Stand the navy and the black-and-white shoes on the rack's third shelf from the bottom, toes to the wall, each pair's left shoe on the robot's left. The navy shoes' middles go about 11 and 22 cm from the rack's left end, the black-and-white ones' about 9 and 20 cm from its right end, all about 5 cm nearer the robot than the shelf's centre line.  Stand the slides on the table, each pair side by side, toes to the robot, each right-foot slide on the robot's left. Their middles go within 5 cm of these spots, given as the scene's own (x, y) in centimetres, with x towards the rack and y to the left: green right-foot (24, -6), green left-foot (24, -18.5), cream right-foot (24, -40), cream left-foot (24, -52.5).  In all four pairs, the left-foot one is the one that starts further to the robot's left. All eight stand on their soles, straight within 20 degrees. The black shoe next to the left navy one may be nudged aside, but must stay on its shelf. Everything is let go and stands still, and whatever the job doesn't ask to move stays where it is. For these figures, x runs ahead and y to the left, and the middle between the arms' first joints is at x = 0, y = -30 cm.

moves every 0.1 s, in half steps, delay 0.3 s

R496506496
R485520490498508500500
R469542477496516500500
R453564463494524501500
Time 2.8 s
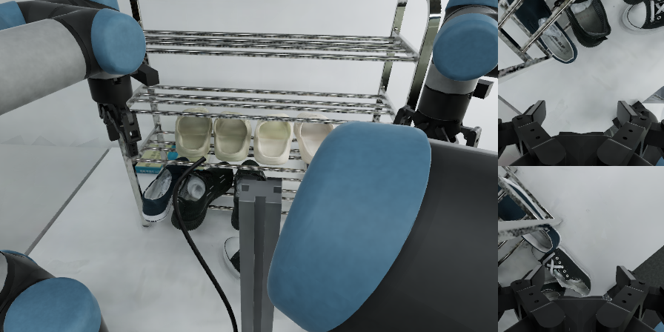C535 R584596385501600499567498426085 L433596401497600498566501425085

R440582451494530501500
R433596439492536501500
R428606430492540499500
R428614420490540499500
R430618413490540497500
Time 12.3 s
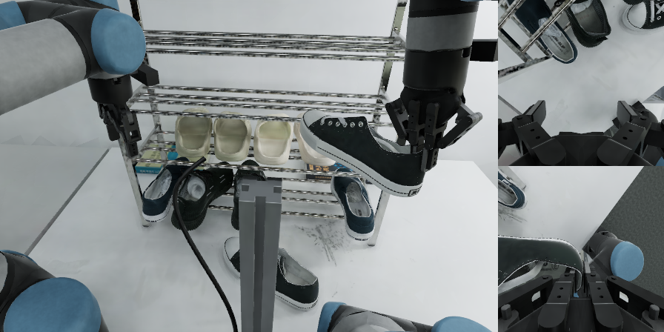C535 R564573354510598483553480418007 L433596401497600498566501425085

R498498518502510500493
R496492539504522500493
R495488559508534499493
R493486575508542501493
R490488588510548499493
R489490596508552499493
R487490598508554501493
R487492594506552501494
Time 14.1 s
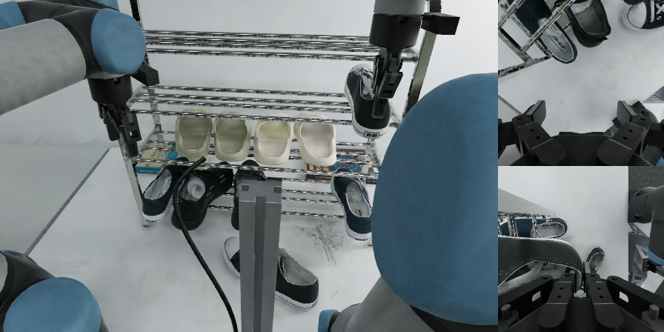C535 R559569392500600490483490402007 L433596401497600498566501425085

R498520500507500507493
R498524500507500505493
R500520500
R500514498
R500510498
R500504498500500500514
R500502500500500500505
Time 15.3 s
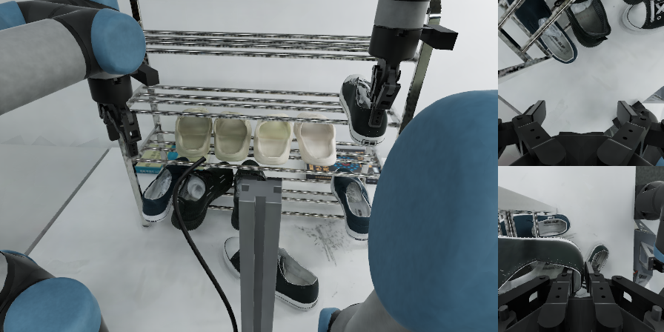C535 R558574392497600494484493402017 L433596401497600498566501425085

R503494524522500497513
R503492528528500497512
R504484516516500498500
R503476506
R502468502
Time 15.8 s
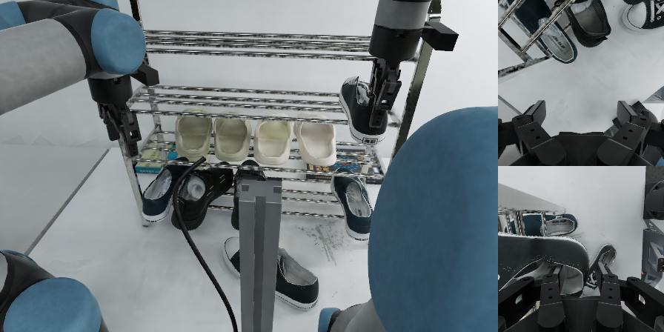C535 R558573395498600504484504401042 L433596401497600498566501425085

R500470502
R500470504
R502468504
R502466504
R500470502
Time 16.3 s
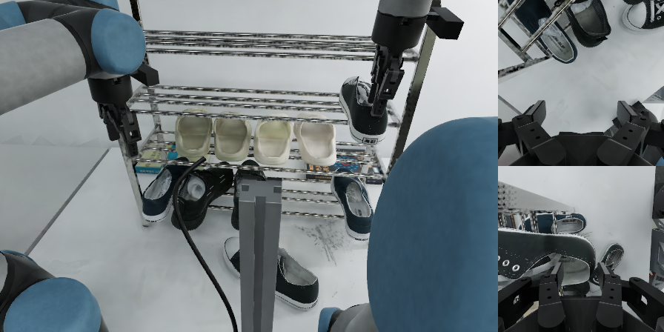C535 R559567396499600507484507402042 L433596401497600498566501425085

R500482502
R500494502
hold
hold
L516508500
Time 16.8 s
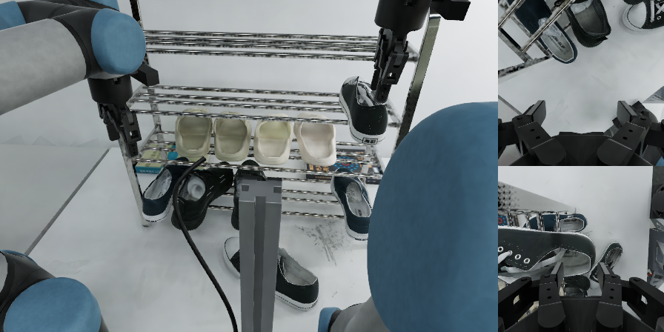C535 R559562396499600507484507402042 L433596401497600498566501425085

L557528502500498496500
L612554497497498492500
L659578484495496489500
L683592461493498489500
L682598437493496491500
L662590421491498493500
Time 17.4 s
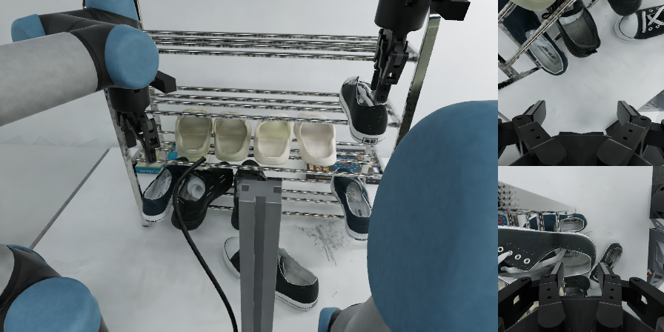C535 R559562396499600507484507402042 L449604400501600497567497426085

L626574421491496495500
L580548443494498497500
L535522472
L509506493
hold
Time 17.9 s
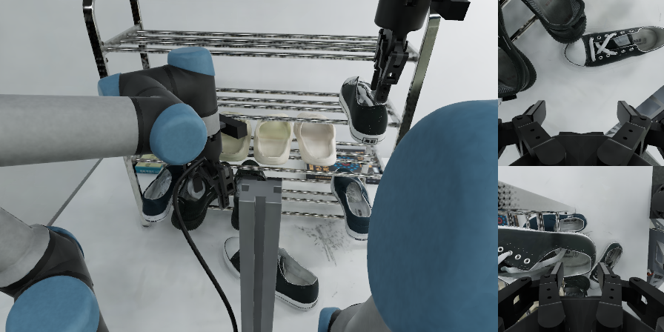C535 R559562396499600507484507402042 L482622385507599491569489428085

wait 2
L516506500
L558522497498496496500
L615546487497494492500
L662568471495490489500
L686586451495490489500
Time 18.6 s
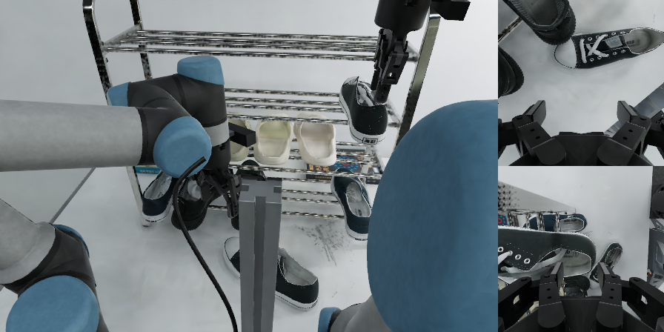C535 R559562396499600507484507402042 L486624384507599491569488428085

L683594431491488491500
L662594419491488491500
L626580421491490493500
L580552444495494494500
L535524474
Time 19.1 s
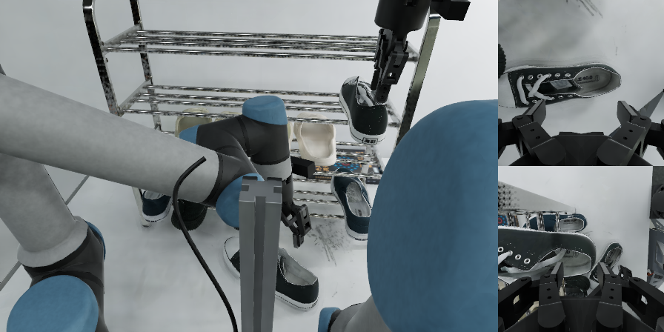C535 R559562396499600507484507402042 L524642373516598486573479435085

L509504493
hold
hold
hold
hold
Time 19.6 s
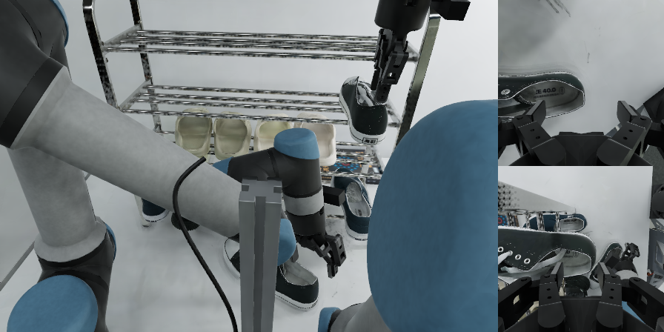C535 R559562396499600507484507402042 L534649366519597485574476438085

L504510498500500500460
L507522493500502500460
L509530491500502500460
L505522493500502500473
L504524496500500500487
L504528496
L505534493
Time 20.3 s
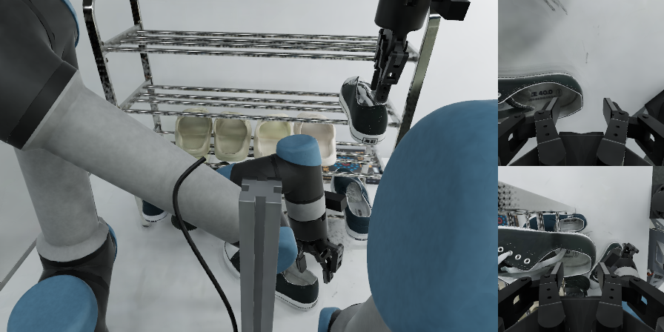C535 R559562396499600507484507402042 L535653364519597485574476437043

L505534493
L506528495
L504524496
L502518498
L502516498
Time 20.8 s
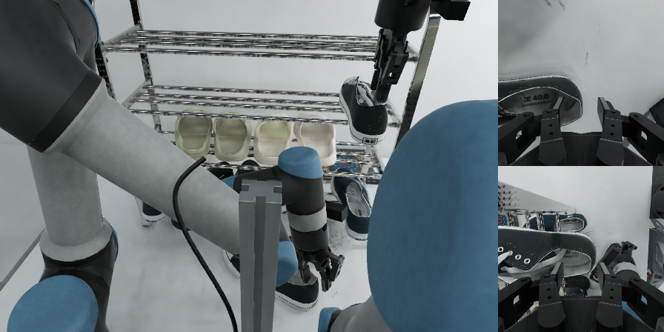C535 R559562396499600507484507402042 L536659363519597484574475437040

L502514498
L500510498500500502460
L500506500500500502460
L500502500500500500462
L502502500500500500478
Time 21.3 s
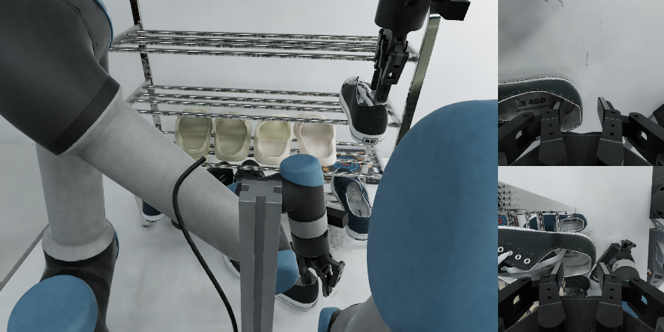C535 R559562396499600507484507402042 L537662363519597484574476437038

L500502500500500500491
L500502500500500500493
L500502500500500500493
L500502500500500500493
L503494494
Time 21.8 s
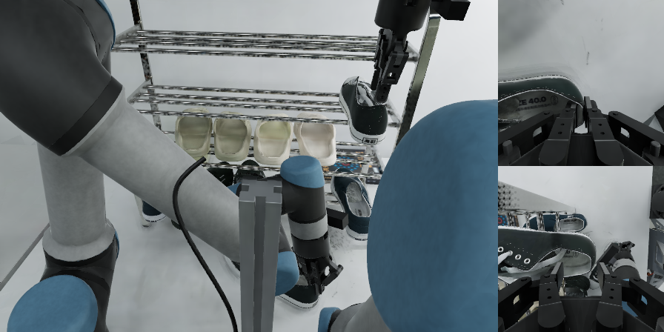C535 R559562396499600507484507402042 L537662363518597484574476437007

L506484485
L508484481
L508488485
L507492489
L507490489
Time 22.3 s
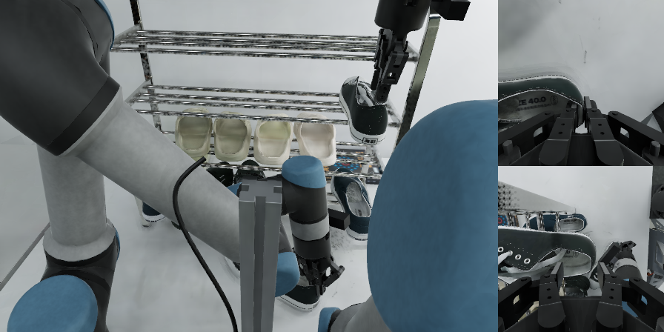C535 R559562396499600507484507402042 L537661361518597484574476437007

L507490489
L507490491
L507492493
L506492495
L507482493
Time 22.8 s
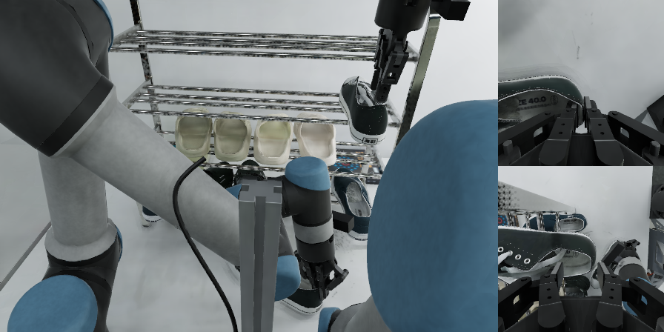C535 R559562396499600507484507402042 L538660358518597484574476437007

L511470493
L511470493
L508482497
L504492500
L504494502
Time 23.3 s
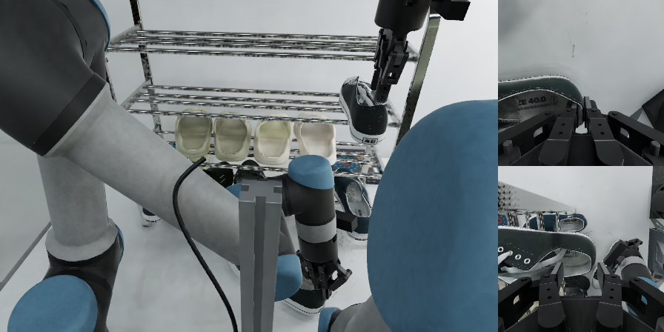C535 R559562396499600507484507402042 L539657357518597484574476437007

L504492500
L502494500
L502496500
hold
hold
hold
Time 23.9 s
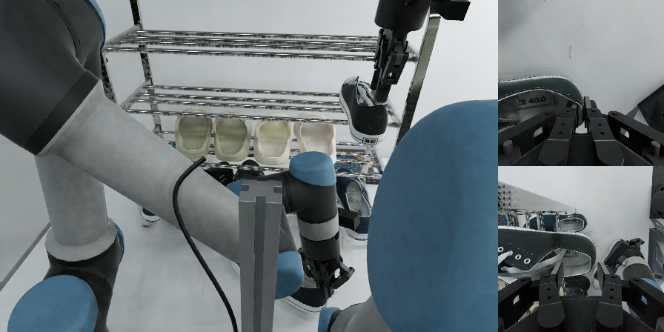C535 R559562396499600507484507402042 L540656357518597484574476437007

hold
L493486495500502498494
L478448480499510492494
L453402461498520486494
L429374446498528480494
L415376441497530478494
L417400447498526480494
L440438465499518488494
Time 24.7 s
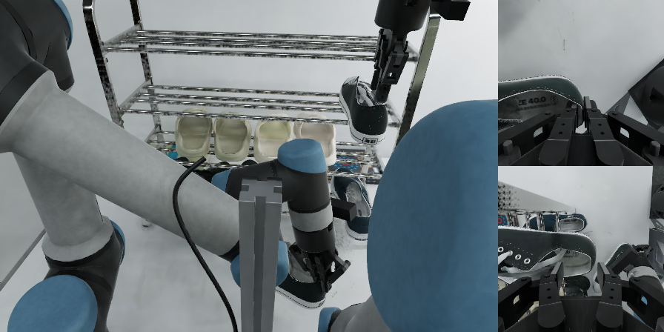C535 R559562396499600507484507402042 L534642351524595482566470431007

L470474481499510494494
L489498495
L496504498
L496504498
L496504498
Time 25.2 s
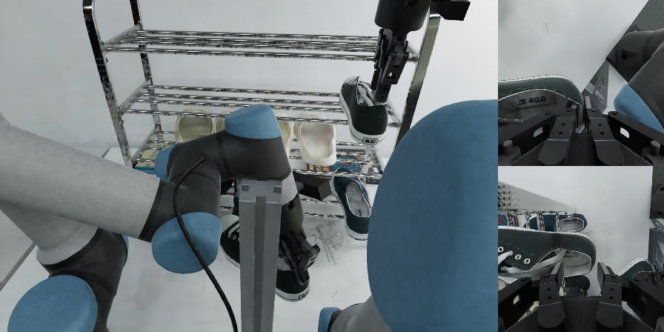C535 R559562396499600507484507402042 L522627344531592477553464423007

L498504498
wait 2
L494500503
L483496508502504502494
L466490516504512504494
L446484524509518505494
L431476532509524507494
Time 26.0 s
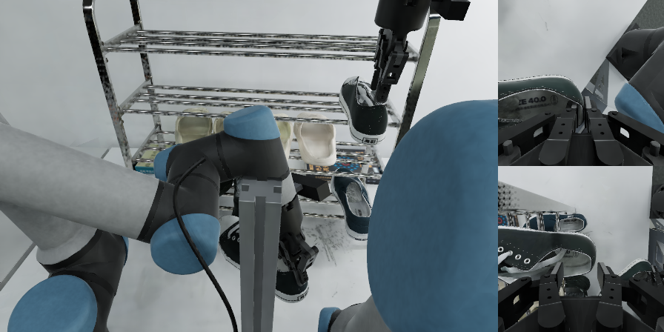C535 R559562396499600507484507402042 L521628345530593477552464423007

L415472534511528507494
L401468535511532509494
L387466531509536509494
L376464528507538509494
L369464519505540509494
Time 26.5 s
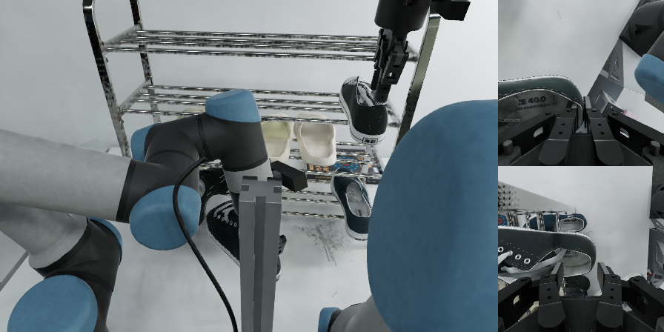C535 R559562396499600507484507402042 L504624351520596479538472412006

L366466511503540508494
L367466503501538508494
L371470499499536506494
L380474492499534506494
L394478488496530504494
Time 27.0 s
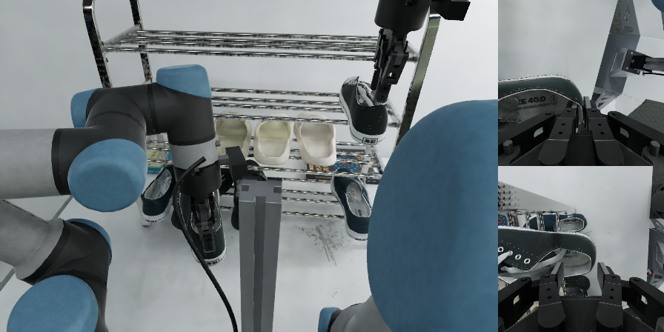C535 R559562396499600507484507402042 L475617355506597478511477403006

L414482486496524504494
L434484489496518502494
L459490493498512502494
L482492498
L498496500
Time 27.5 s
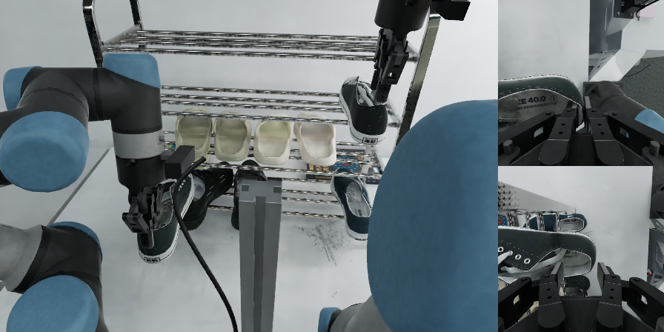C535 R559562396499600507484507402042 L452613352496597475491475404006

L502494502
L502496502
L500496502
hold
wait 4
R483502496500488500500
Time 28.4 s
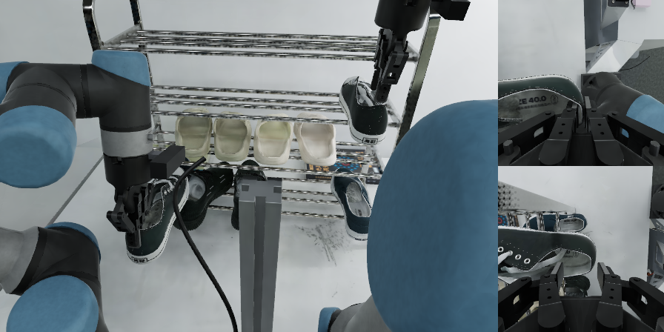C535 R559562396499600507484507402042 L449612352495597475489474404006

R448510482500460500500
R414518470502434500500
R418518467502436500500
R454510481502464500500
R487502491500490500500
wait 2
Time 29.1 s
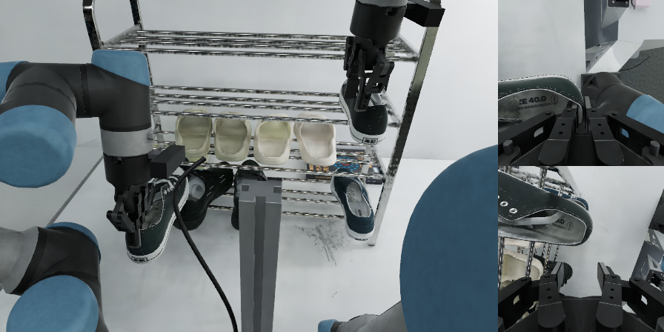C535 R546564392496600507519507402042 L449612352495597475489474404006

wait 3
R496502502502496500500
R493512511504486498500
R486524522509472495500
R482536532513458490500
R474546539519446488500
R467554544520436484500
R459560543522430481500
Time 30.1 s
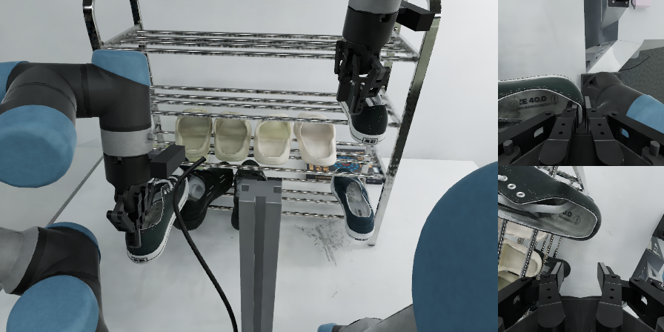C535 R544568395498599511533511406042 L449612352495597475489474404006

R452560542524426477500
R450562534526426477500
R447560528525426475500
R448556520523430475500
R449550514521436473500
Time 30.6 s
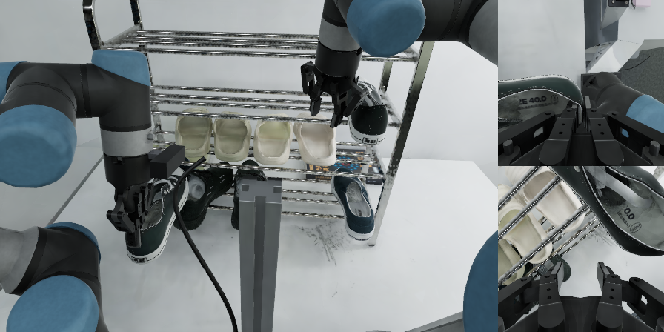C535 R535580404502596529578517440042 L449612352495597475489474404006

R456544505519444476500
R462538500516454480500
R472528499512466484500
R482518500507478489500
R492508499503490494500
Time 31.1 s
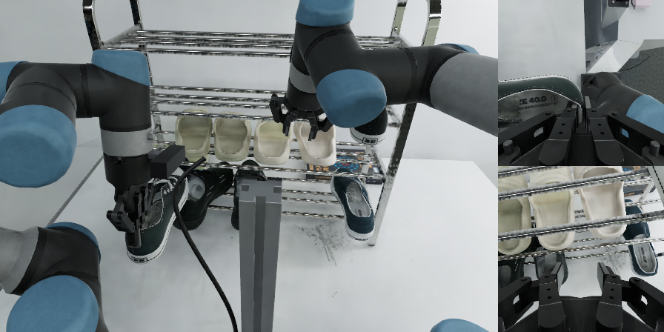C535 R525591407501589546599507485042 L449612352495597475489474404006

R498504500
hold
hold
hold
hold
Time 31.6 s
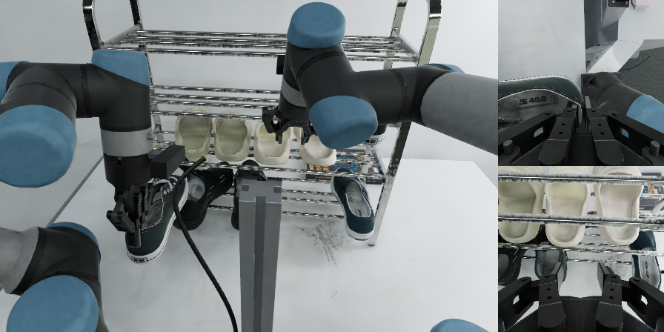C535 R522593407501587549600502495042 L449612352495597475489474404006

hold
R500502502
R501506512504500502500
R503514524508498503500
R506520538514498502500
R511524547518498502500
R516526553522498501500
R520528552525496503500
R524528550526496501500
R527526545528496501500
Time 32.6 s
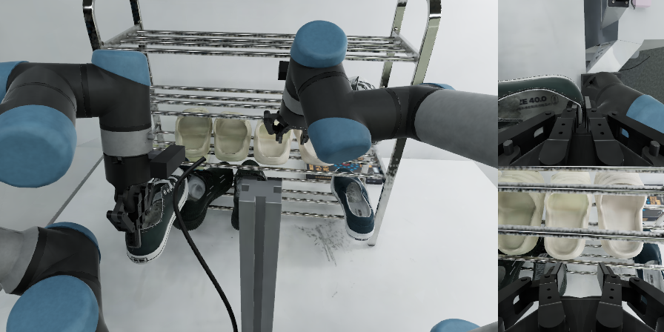C535 R524597415498581559600505497042 L449612352495597475489474404006

R531524539528496499500
R532520531530496499500
R533516522528498497500
R532512514528498495500
R531508507524498495500
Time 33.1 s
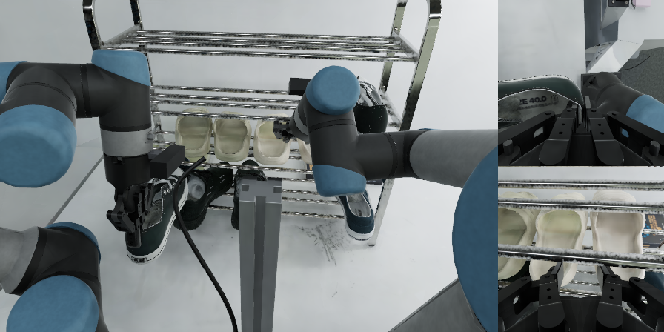C535 R530603425496566575600505502042 L449612352495597475489474404006

R528506501522498496500
R524502499518500496500
R518502498514500496500
R512500499510500497500
R506502499
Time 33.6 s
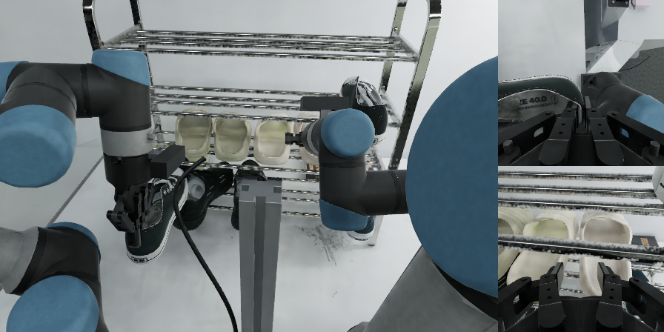C535 R536604426497551586600501504042 L449612352495597475489474404006

hold
hold
hold
hold
R499506510500506500492
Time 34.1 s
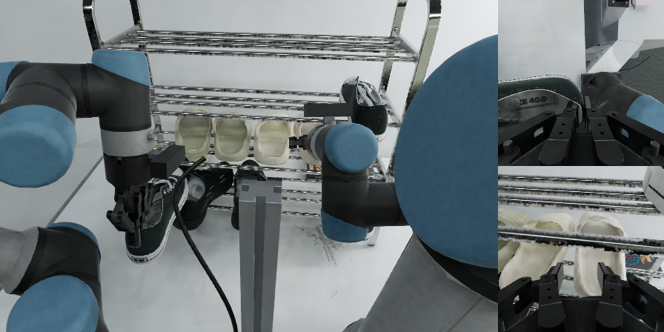C535 R537604426497547588600499504042 L449612352495597475489474404006

R498514518500512500492
R495520527500516500492
R495518527500518500500
R493516527500516500500
R494512521500512502500
R496512521
R499512524
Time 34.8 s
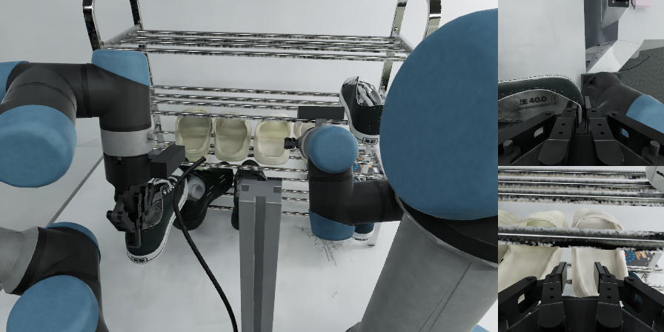C535 R537609431507548588600499492034 L449612352495597475489474404006

R501514530
R501514528
R503512524
R502508518
R502504514
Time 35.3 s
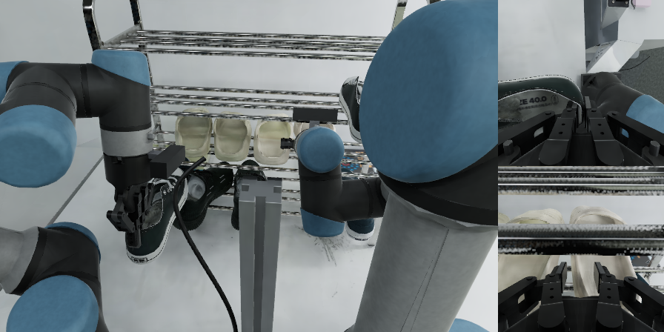C535 R537612436509548587599500490034 L449612352495597475489474404006

R501502512
R501500508500500500466
R501498506500500500466
R500496504502500500467
R500496504502500500482
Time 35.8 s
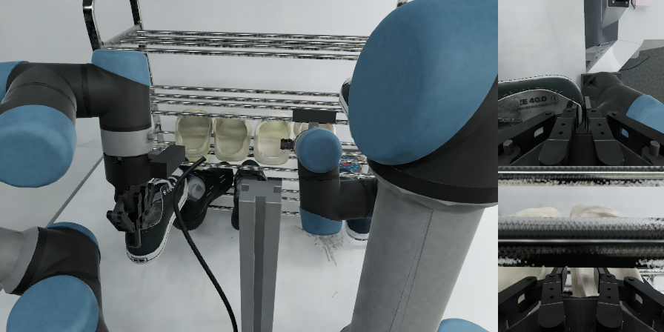C535 R537614439509548587599500490034 L449612352495597475489474404006

R500496504502500500487
R500498502500500500487
R499496490500502500487
R497498478
R496498466
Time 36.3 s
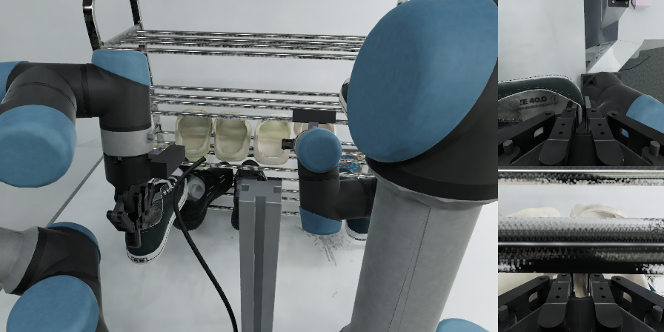C535 R537614439509548587599500490014 L449612352495597475489474404006

R496498466502502500490
R496496464
R496498466
R496498464500502500490
R494498464
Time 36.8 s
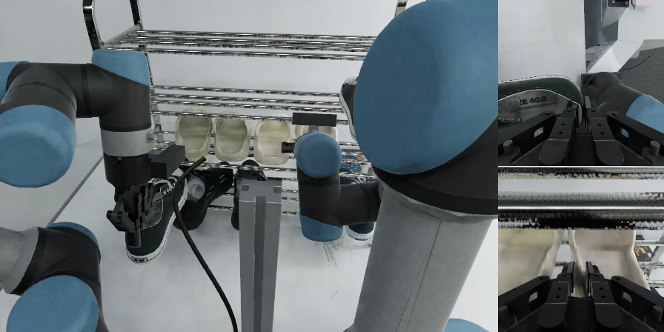C535 R536614433511548587599499488014 L449612352495597475489474404006

R494496464
R494498466500502500490
R496500466
R496500464500504500490
R496500464
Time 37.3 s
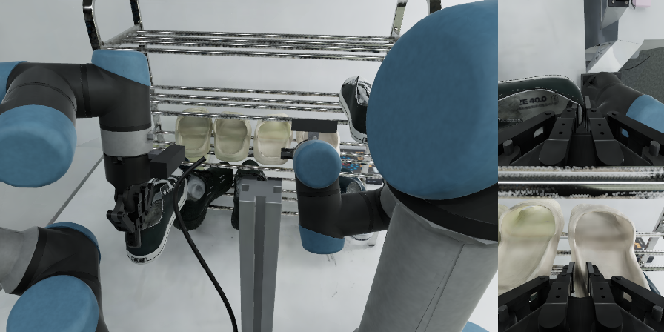C535 R536614426512548587599499487014 L449612352495597475489474404006

R494498464
R494498466500502502490
R494498466
R496500468
R497500470
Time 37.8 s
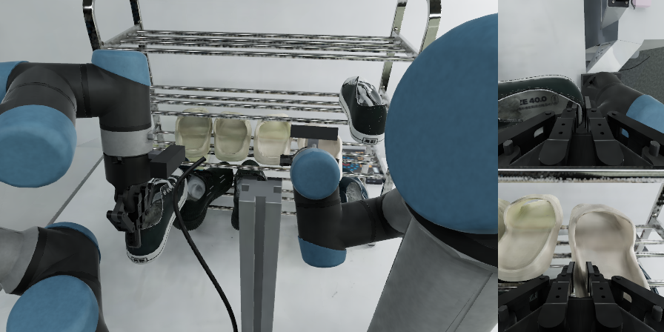C535 R535614419514548587599499485014 L449612352495597475489474404006

R497500472502502500490
R495500476
R497500478
R498500480
R498500486
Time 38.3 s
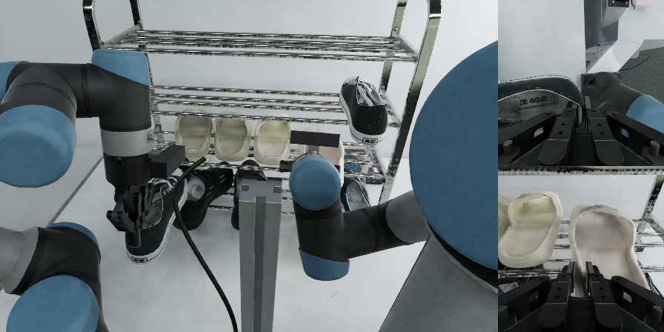C535 R534614413515547587599499483014 L449612352495597475489474404006

R497500488
R497500488
R497500488
R499500490
R499500494500500500521
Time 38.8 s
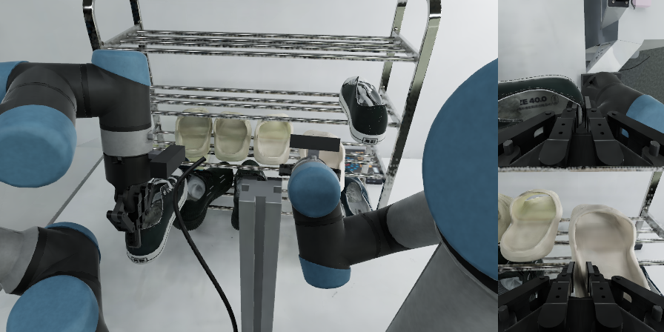C535 R534614410515547587599499483013 L449612352495597475489474404006

R499500494500500500521
R498498496500500500521
R498498496500500500512
R498486498
R500476500
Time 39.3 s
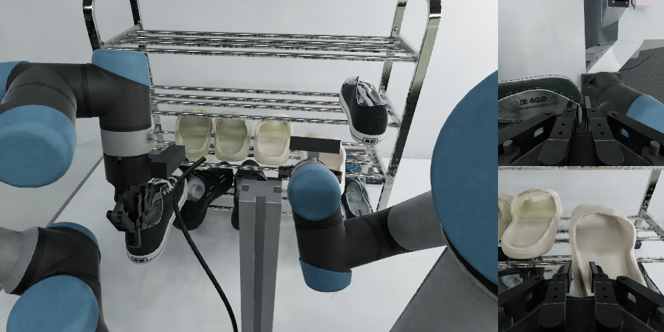C535 R534614409515547587599499483033 L449612352495597475489474404006

R500466500
R500474500
R500484500
R500494502
hold
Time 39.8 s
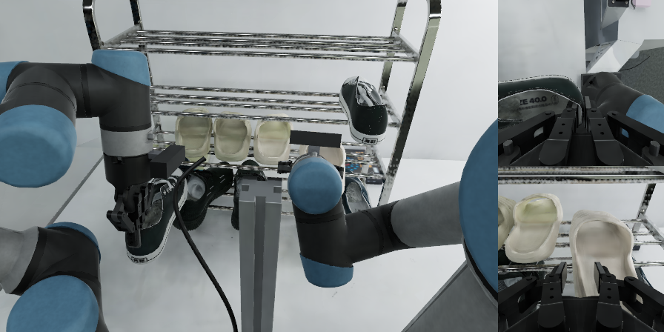C535 R534609408515548587599499483034 L449612352495597475489474404006

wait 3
R499500512490494501500
R501500524482488502500
R501498524482488502500
R503498524482486500500
R503500526480486500500
